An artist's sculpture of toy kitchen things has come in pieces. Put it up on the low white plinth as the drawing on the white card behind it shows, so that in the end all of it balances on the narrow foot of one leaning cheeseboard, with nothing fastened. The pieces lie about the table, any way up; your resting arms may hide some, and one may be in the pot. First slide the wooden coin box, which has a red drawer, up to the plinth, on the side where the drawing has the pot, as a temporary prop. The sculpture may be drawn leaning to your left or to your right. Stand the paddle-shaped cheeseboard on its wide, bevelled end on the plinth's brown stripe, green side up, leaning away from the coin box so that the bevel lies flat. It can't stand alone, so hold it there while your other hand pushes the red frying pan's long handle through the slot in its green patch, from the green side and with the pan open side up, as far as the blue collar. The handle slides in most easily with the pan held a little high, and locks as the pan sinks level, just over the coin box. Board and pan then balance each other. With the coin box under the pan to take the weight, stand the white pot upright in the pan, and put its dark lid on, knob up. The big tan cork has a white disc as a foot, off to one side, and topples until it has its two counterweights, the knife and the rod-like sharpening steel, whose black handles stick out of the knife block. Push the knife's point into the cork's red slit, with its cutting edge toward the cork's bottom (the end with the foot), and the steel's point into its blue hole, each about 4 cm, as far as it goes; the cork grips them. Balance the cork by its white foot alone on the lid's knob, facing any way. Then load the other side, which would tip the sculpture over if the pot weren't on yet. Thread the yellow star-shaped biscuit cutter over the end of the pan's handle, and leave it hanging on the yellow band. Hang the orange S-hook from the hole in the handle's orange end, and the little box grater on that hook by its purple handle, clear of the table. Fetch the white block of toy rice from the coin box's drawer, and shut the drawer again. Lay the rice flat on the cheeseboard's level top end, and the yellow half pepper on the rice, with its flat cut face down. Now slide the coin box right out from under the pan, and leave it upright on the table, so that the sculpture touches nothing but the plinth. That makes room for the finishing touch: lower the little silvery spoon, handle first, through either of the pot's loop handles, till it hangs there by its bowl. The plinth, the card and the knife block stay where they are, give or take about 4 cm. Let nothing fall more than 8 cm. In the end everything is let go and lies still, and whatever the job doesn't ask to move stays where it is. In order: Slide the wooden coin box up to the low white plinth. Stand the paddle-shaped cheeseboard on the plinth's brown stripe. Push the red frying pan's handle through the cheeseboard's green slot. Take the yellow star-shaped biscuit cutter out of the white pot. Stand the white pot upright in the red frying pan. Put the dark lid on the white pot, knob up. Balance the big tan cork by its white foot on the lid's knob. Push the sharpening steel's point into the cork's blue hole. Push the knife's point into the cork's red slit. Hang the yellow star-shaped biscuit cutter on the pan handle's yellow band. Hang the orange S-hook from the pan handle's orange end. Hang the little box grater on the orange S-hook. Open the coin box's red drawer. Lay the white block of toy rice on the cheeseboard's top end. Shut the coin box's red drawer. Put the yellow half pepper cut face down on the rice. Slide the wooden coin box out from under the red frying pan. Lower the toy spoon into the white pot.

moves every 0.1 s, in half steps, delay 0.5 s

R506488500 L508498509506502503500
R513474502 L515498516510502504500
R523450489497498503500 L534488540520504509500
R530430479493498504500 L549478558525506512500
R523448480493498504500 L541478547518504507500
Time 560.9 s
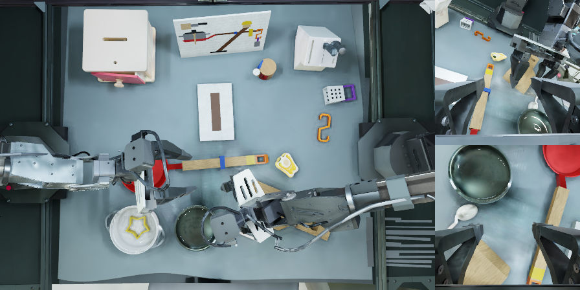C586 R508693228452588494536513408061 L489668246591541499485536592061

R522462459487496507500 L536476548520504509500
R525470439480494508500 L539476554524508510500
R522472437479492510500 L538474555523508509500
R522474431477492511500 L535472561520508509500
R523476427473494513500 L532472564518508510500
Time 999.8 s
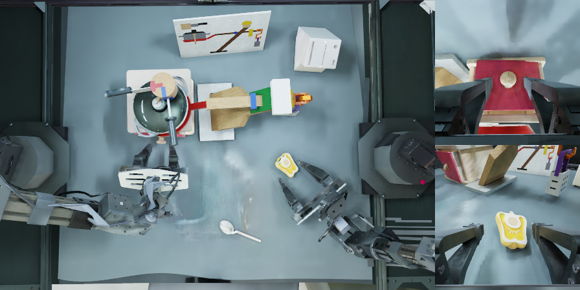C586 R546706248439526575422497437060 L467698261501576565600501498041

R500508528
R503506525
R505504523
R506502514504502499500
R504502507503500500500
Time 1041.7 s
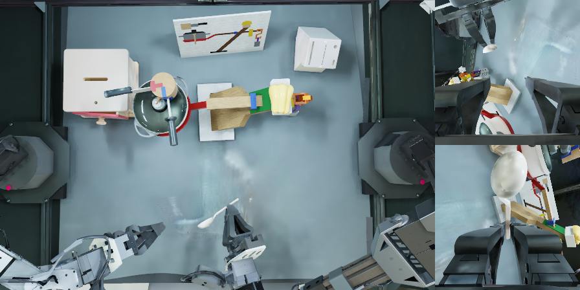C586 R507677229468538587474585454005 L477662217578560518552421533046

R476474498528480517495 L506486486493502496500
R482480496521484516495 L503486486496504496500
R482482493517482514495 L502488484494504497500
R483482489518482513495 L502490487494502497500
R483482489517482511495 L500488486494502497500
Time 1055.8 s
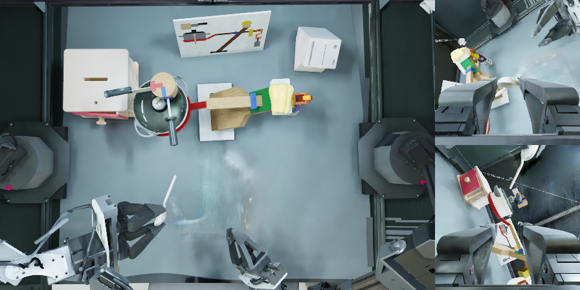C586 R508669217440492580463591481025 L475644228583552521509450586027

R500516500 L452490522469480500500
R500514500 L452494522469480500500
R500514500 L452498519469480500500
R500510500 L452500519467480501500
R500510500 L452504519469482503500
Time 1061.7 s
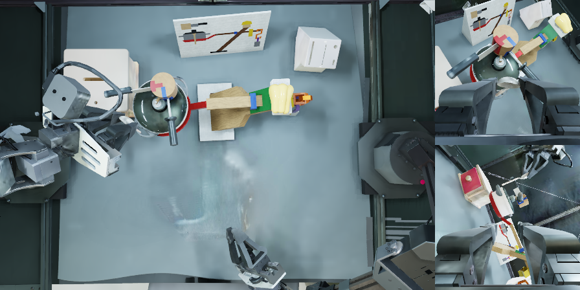C586 R508671217440492580464592483025 L462645270558570541423531556027

L507508501504502504500
L507508501504504504500
L507508501504504504500
L507508499504502504500
L507510499503504506500
L506508500503504506500
L507508501504502504500
L507508501504502504500
L507508501504502504500
L507508501504502504500
L507508501504504504500
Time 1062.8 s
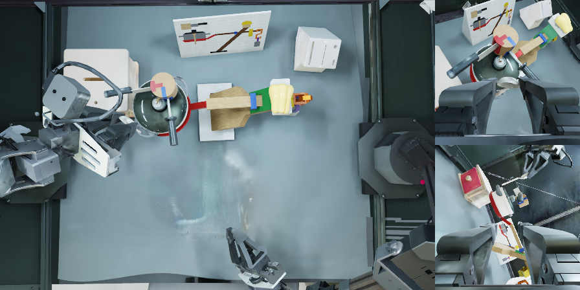C586 R508671217440492580464592483025 L462645270558571541423531556027

L507508501504504504500
L508508500
L506510500503502506500
L506510500503502506500
L506510500503502506500
L507508499504504504500
L508508500504504504500
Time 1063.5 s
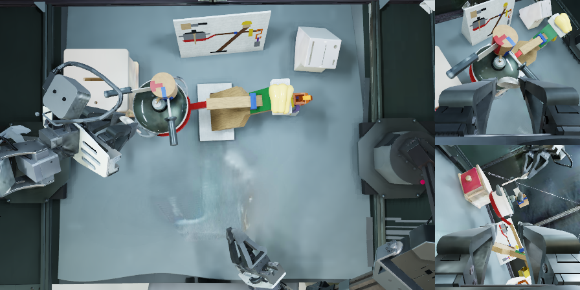C586 R508671217440492580464592483025 L462645270558570541423531556027

L508510500504504504500
L508510500504504504500
L506510500504502504500
L506510500504502504500
L507510501503502506500
L506510500503504506500
L506510500503502506500
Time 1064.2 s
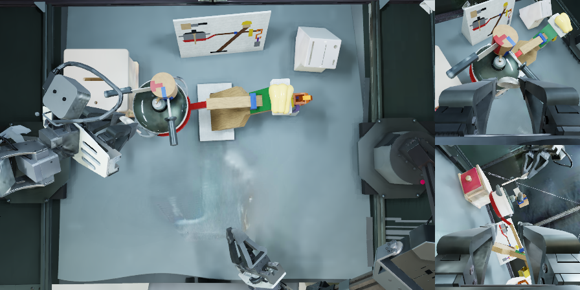C586 R508671217440492580464592483025 L462645270558570541423531556027

L507508501504504504500
L507510501504504504500
L507510501504504504500
L506510503506502506500
L506508503506502506500
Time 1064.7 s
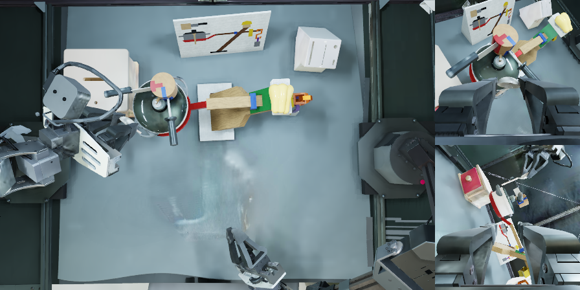C586 R508671217440492580464592483025 L462645270558570541423531555027

L506510500503502506500
L506510500503502506500
L508508500504504504500
L508508500504504504500
L508508500
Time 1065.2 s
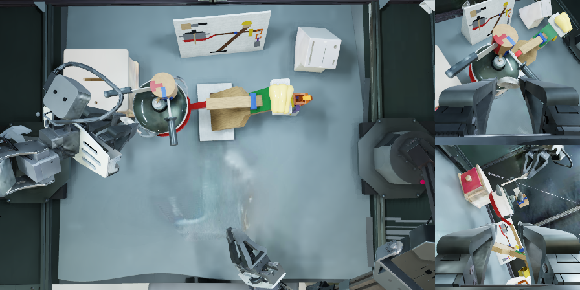C586 R508671217440492580464592483025 L462645270558570541423531556027

L507510499504504504500
L508508500504504504500
L507508499504502504500
L507508501504502504500
L507508501503502506500
L507508499503504506500
L507508499504504504500
L506508500504504504500
L507508501504504504500
L507508501504504504500
L507508501504504504500
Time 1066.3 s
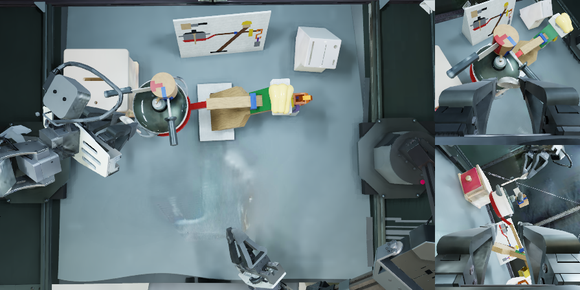C586 R508671217440492580464592483025 L462645270558570541423531555027

L507508501504504504500
L507508499504504504500
L507510501506504506500
L507512501506506506500
L508514503508506506500
L510514501508508506500
L508516500506506506500
L507516501504504504500
L507516501506504506500
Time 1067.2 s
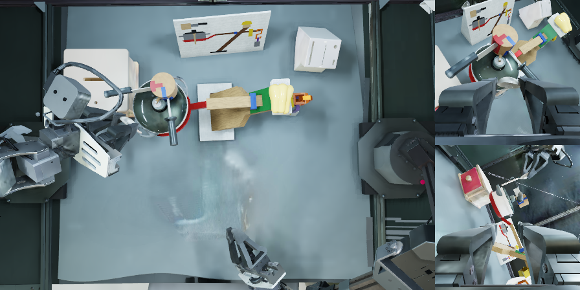C586 R508671217440492580464592483025 L463645270559570541423531556027

L506514503506504506500
L507510501504504504500
L507510501504502504500
L507512501504502504500
L507510501504502504500
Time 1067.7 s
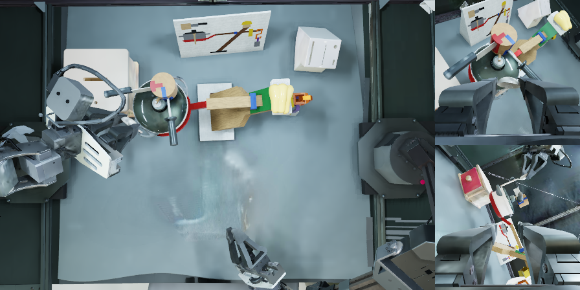C586 R508671217440492580464592483025 L463646270559570541424530558027

L506510500504504504500
L506510500503504506500
L507508501504502504500
L507510501504502504500
L507508501504502504500
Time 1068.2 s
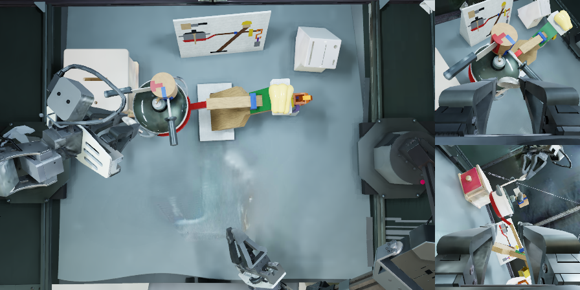C586 R508671217440492580464592483025 L463647270559569541424530558027

L506510500503504506500
L506510500503504506500
L506510500503502506500
L506510503506502506500
L506508503504502504500
L507508501504504504500
L507508501504504504500
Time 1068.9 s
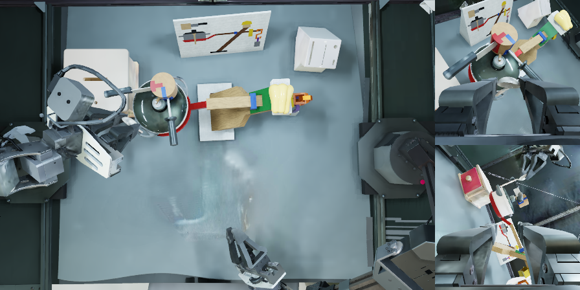C586 R508671217440492580464592482025 L463647270559570541424531558027

L506510500504502504500
L506510500503502506500
L507510501503502506500
L506512503504502504500
L507514501504502504500
L507516501
L506518500504502504500
L506518500504502504500
L506518500504504504500
L506520500503504506500
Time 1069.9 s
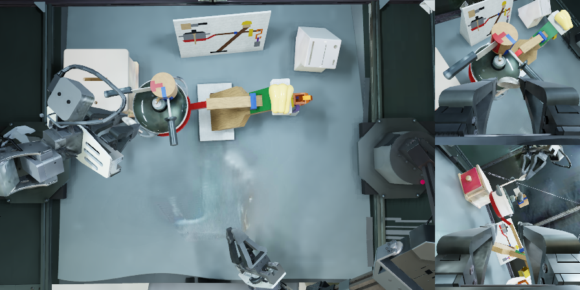C586 R508671217440492580464592482025 L463647270559569541424530558027

L507518499503504506500
L506516500503504506500
L506514500
L506512500
L506512503504502504500
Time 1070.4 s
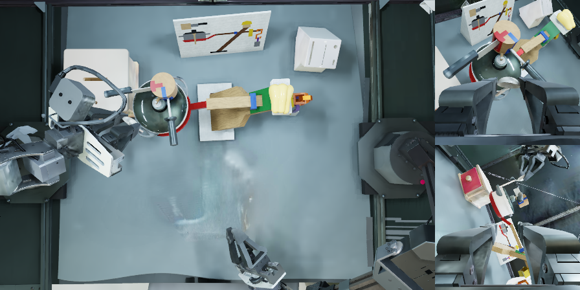C586 R508671217440492580464592482025 L463649271559569541424530558027

L506512503504502504500
L507510501504502504500
L507510501504502504500
L506510500504502504500
L504508501504502504500
L506510500504504504500
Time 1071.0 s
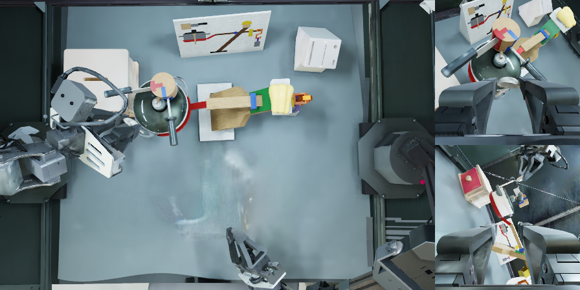C586 R508671217440492580464592482025 L463650270559569541424530558027

L506510500503504506500
L506510500503502506500
L506508500504504504500
L506508500504504504500
L507508501504504504500
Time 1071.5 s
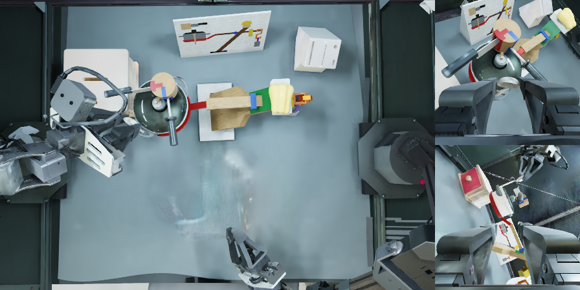C586 R508671217440492580464592482025 L463650270559569541424531558027

L506508500504504504500
L506508500504502504500
L506512500504502504500
L504516501503504506500
L504522499503504506500
L506524497504504504500
L504526501504502504500
L504528501504504504500
L506530500503504503500
L504530499503504503500
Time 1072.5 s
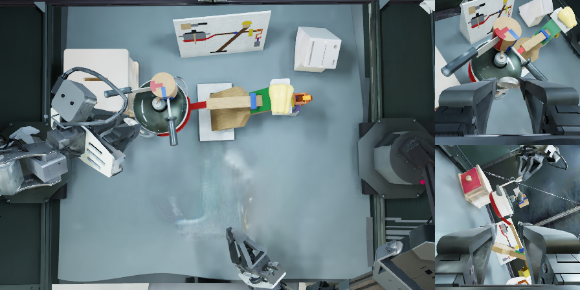C586 R508671217440492580464592482025 L463651270559569541424531558027

L504530501
L504528501506504503500
L504528501506504503500
L506528500504504501500
L504528499504506501500
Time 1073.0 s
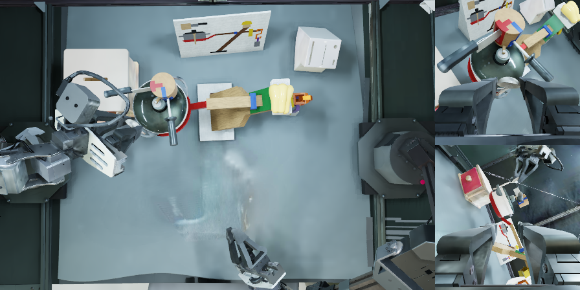C586 R508671217440492580464592482025 L463655270560569540425532558027

L504530499506506503500
L504530499506506503500
L504526499504506501500
L504526499504506501500
L503524497504504501500
